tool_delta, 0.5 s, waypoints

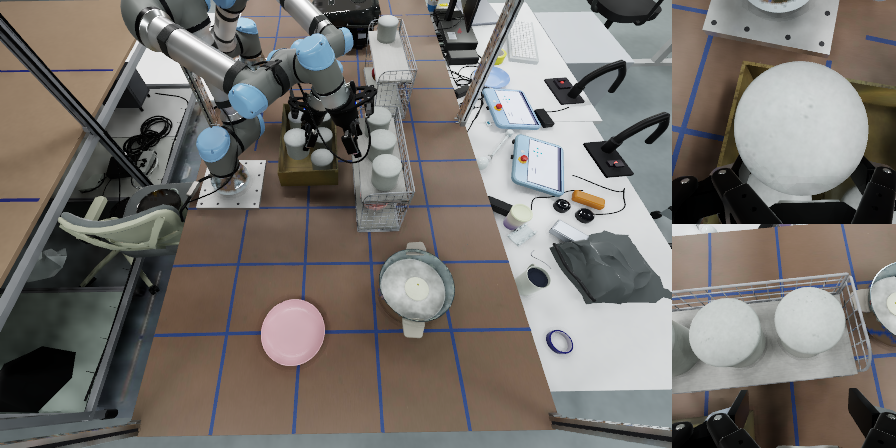R 66 672 651, 37 93 -3, -7 0 -100, 87. L -131 849 843, -37 93 -8, -21 0 98, 83. Camera 1008, -1 87 49, 100 1 0

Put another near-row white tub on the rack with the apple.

R500500500500500500501 L402587369515500465460
